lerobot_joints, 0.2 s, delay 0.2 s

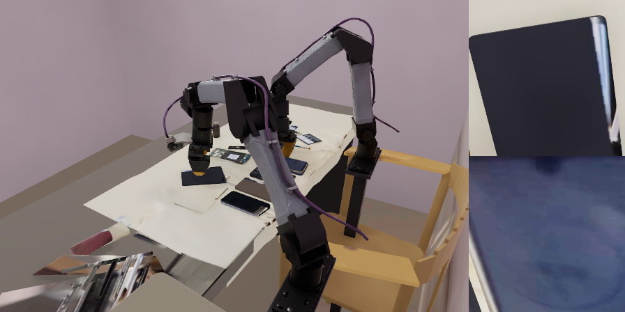R joints 24 103 61 -52 -17 23, 242 -147 26, -17 25 -95, -1 -97 -25, 88. L joints -31 138 122 -68 -3 -62, 426 61 52, 13 -1 -99, 50 -86 7, 79. Camera -134 864 600, 42 -77 -47, -88 -48 0
{"right_j1.pos": 24.3, "right_j2.pos": 102.8, "right_j3.pos": 61.5, "right_j4.pos": -52.1, "right_j5.pos": -17.2, "right_j6.pos": 22.9, "right_grip.pos": 94, "left_j1.pos": -31.5, "left_j2.pos": 137.5, "left_j3.pos": 122.4, "left_j4.pos": -68.4, "left_j5.pos": -3.4, "left_j6.pos": -61.6, "left_grip.pos": 85}

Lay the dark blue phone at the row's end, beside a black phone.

{"right_j1.pos": 24.1, "right_j2.pos": 102.7, "right_j3.pos": 61.0, "right_j4.pos": -53.8, "right_j5.pos": -17.1, "right_j6.pos": 22.6, "right_grip.pos": 93, "left_j1.pos": -29.9, "left_j2.pos": 142.4, "left_j3.pos": 129.7, "left_j4.pos": -71.7, "left_j5.pos": -5.0, "left_j6.pos": -67.7, "left_grip.pos": 85}
